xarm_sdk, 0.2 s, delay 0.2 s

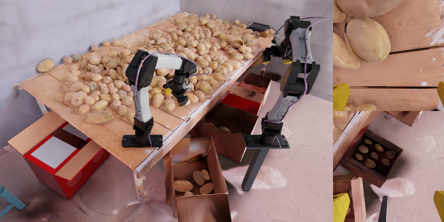R 269 -360 750, 44 -2 -90, -1 -100 2, 94. L 212 150 558, 14 15 -98, -77 -60 -20, 94. Camera -747 198 1325, 75 -1 -66, -1 -100 0
right.set_servo_cartesian([269.0, -359.8, 750.1, 178.8, -26.4, 0.0])
right.set_gripper_position(850)
left.set_servo_cartesian([212.0, 149.8, 558.3, -168.5, 1.6, -51.6])
left.set_gripper_position(843)

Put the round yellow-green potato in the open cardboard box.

right.set_servo_cartesian([268.9, -359.8, 750.0, 178.9, -26.3, 0.0])
left.set_servo_cartesian([246.0, 152.2, 556.3, -166.8, -1.3, -52.6])
left.set_gripper_position(846)
